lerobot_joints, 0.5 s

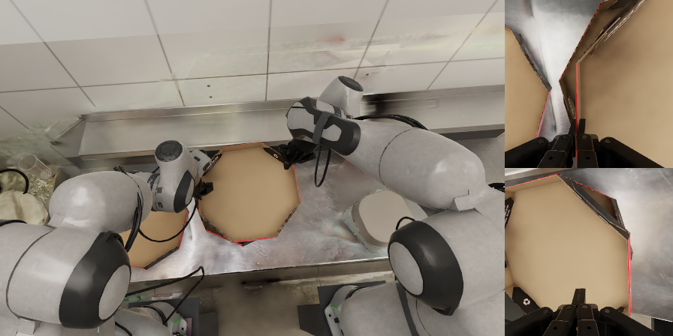R joints 10 -1 1 -135 29 125 -7, 444 -139 314, -16 37 -91, -6 -93 -37, 1. L joints -20 4 1 -152 -7 157 -16, 403 169 199, 1 -5 -100, 4 -100 5, 4. Camera 28 1 1213, 42 -3 -91, -8 -100 -1
{"right_j1.pos": 9.7, "right_j2.pos": -0.5, "right_j3.pos": 1.0, "right_j4.pos": -135.4, "right_j5.pos": 29.3, "right_j6.pos": 125.4, "right_j7.pos": -7.4, "right_grip.pos": 1, "left_j1.pos": -19.8, "left_j2.pos": 3.7, "left_j3.pos": 1.0, "left_j4.pos": -152.4, "left_j5.pos": -7.2, "left_j6.pos": 156.8, "left_j7.pos": -15.8, "left_grip.pos": 4}

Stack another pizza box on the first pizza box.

{"right_j1.pos": 9.7, "right_j2.pos": -0.5, "right_j3.pos": 1.0, "right_j4.pos": -135.4, "right_j5.pos": 29.3, "right_j6.pos": 125.4, "right_j7.pos": -7.4, "right_grip.pos": 0, "left_j1.pos": -20.2, "left_j2.pos": 1.7, "left_j3.pos": 1.1, "left_j4.pos": -153.6, "left_j5.pos": -5.3, "left_j6.pos": 155.6, "left_j7.pos": -18.3, "left_grip.pos": 1}
